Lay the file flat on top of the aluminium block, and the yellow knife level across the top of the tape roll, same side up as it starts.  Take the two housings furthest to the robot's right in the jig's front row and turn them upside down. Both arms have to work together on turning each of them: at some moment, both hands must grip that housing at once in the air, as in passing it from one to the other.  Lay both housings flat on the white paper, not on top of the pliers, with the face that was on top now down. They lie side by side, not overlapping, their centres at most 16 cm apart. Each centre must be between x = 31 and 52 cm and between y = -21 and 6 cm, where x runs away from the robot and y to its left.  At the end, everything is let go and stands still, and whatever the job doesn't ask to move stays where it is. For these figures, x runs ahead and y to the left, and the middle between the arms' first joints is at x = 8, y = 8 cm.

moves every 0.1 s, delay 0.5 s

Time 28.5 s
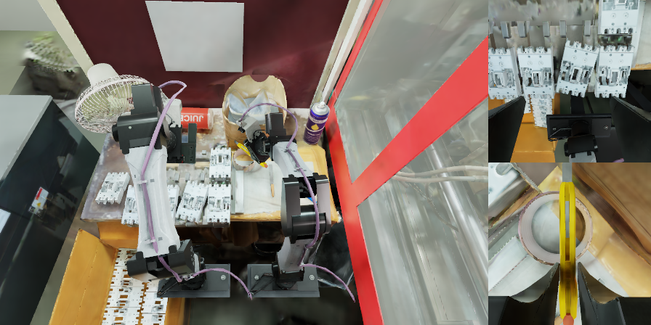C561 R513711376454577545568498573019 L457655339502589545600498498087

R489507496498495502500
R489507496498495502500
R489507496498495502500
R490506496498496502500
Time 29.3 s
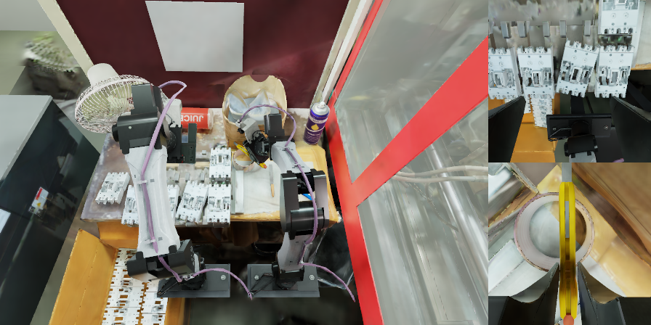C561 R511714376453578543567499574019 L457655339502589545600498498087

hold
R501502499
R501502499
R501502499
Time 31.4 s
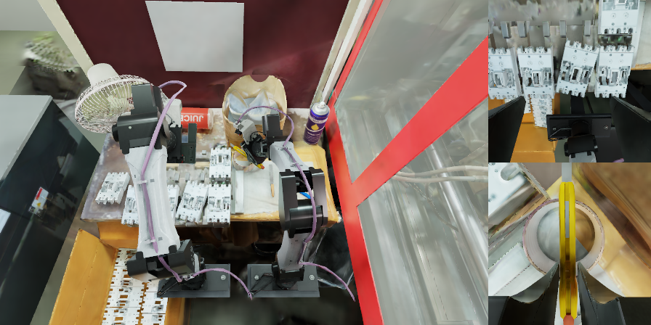C561 R509715376451577541565501576024 L457655339502589545600498498087

R501491499502500500500
R501481499505500500500
R502472498507502500495
R503462497508503500495
R510464492504509499500
R515473485498514497500
R520484481493518495500
R523491479490521494500
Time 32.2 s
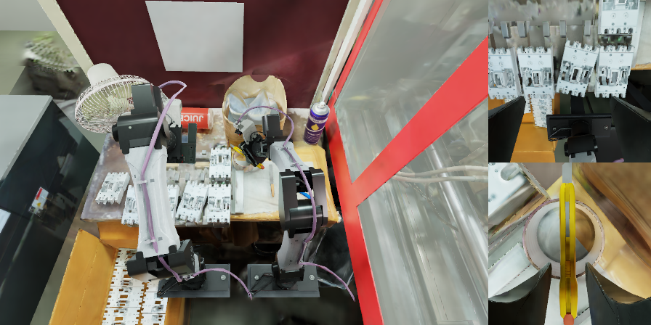C561 R510714375451577541565501576034 L457655339502589545600498498087

R525494480490523494500 L507509496
R525495481490524494500 L515517491
R522496483492522494500 L522524485
R520497485493520495500 L526522482504498500500
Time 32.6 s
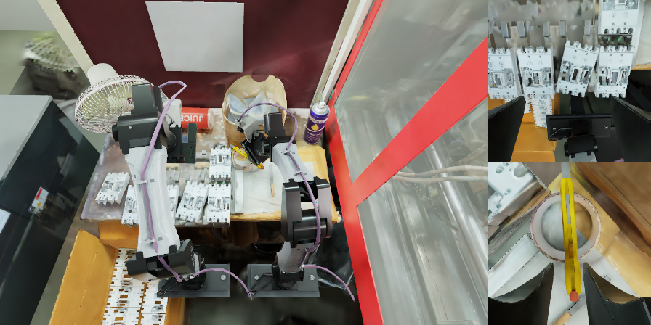C561 R512708371457579544572501569031 L457655339502589545600498498087

R519497487494518495500 L525521481505497501500
R518498487495517495500 L524523481504496501500
R519499488495517495500 L523525482502496501500
R519501487494517495500 L523526482502495500500
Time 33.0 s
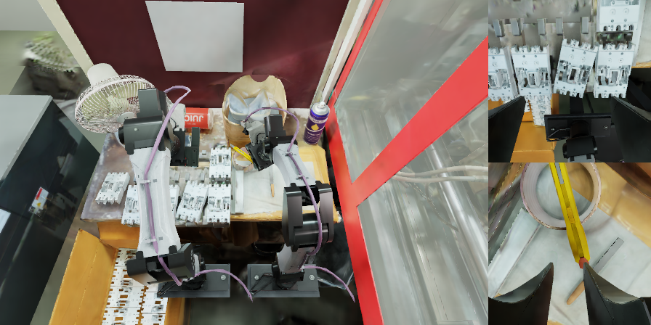C561 R518710364471588538585506553031 L461661338504591542600497496087

R519502487493518495500 L523527483503495500500
R518505487493518495500 L522527483503494500500
R517508488493517495500 L521527484503494500500
R517510487492516495500 L516528488503494501500
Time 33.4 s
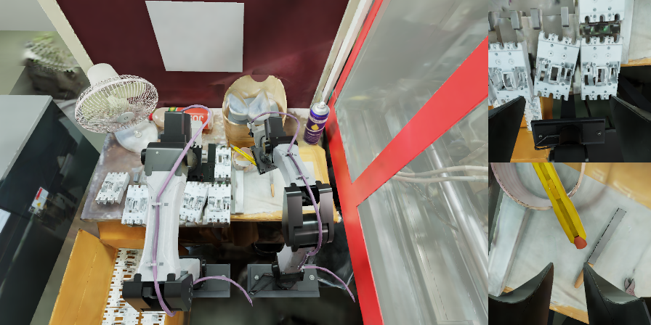C561 R522712359480592533592506539031 L471670332504589545600498494087

R516511487492515495500 L511526491503494501500
R515511489492513495500 L506523493503494501500
R513509490494511496500 L504518495503495500500
R511507492495509496500 L503513497504496500500
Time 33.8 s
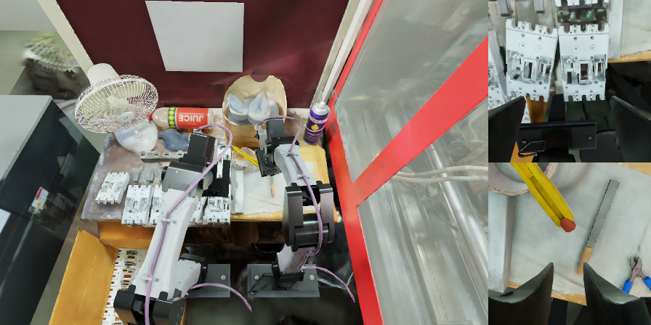C561 R526713356488595529597505523031 L480681326505589545600498494087

R510504493496508497500 L501510499504496500500
R509504494496506497500 L500509499503497500500
R509504495497506497500 L499508500503497501500
R508503496497505497500 L499507500503498501500
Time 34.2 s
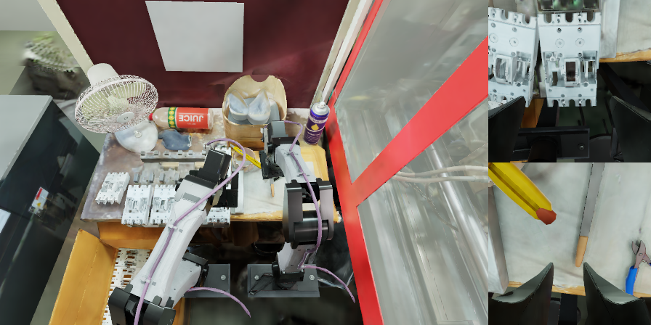C561 R528717353494597522599504511031 L484690323503589545600499496087

R508503495497505497500 L499506500503499500500
R508503495497505497500 L499506500503499500500
R508502496498504497500 L499504500
R507501497499503498500 L499502500
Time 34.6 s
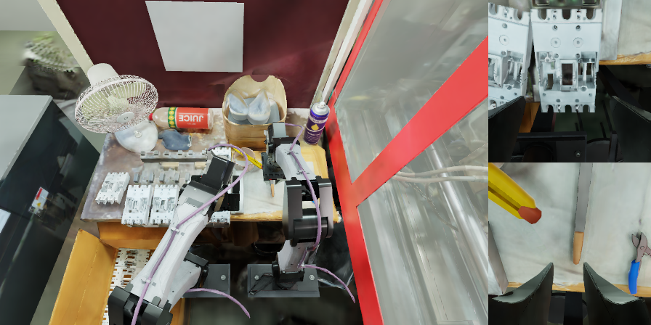C561 R530718351496598519600503505031 L484694322502589546600499498087

R506500497499502498500
R506500497499502498500 L499498501503499500500
R506500497499502498500 L499498501503499500500
R506500497 L499498501503499500500
